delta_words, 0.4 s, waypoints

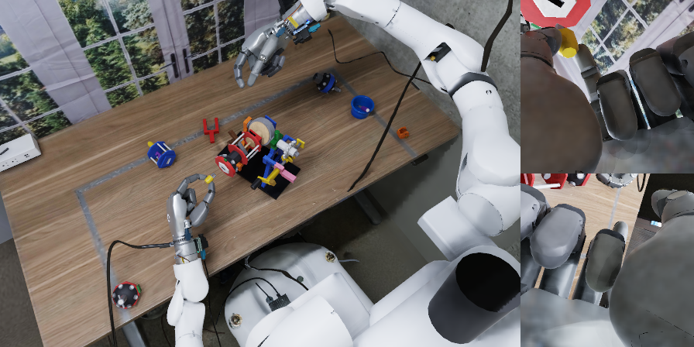R -30 680 637, -22 45 -86, 48 -72 -50, 31, tips -59 -134 236, -57 -173 236, -24 -130 145, -1 -129 144, 15 -131 138. L -138 890 486, 66 -1 75, -75 -15 65, 14, tips -52 157 219, -53 180 219, -26 152 124, -7 162 127, 13 158 114. Camera 1093, 0 87 50, 100 0 0

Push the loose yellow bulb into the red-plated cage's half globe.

R down 1 tipaway 0 open 2i500500500r500500500l500500500 L right 6 down 6 away 3 ccw 1 tipright 1 close 14i500500500
